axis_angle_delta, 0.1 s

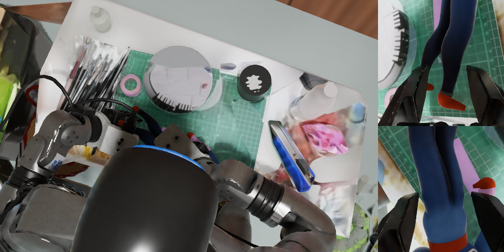R 152 27 29, 24 43 -87, 88 -48 0, 52. L 172 127 37, 29 -55 -79, -92 8 -39, 38. Camera 66 -20 942, 16 5 -99, 31 -95 0

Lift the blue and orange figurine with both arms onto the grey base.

right position: -0.2 0.5 -0.6; rotation: 0.67 0.03 0.74 0.8; gripper: 5.1
left position: 0.1 -0.4 -0.6; rotation: 0.68 -0.14 -0.72 0.4; gripper: 3.8
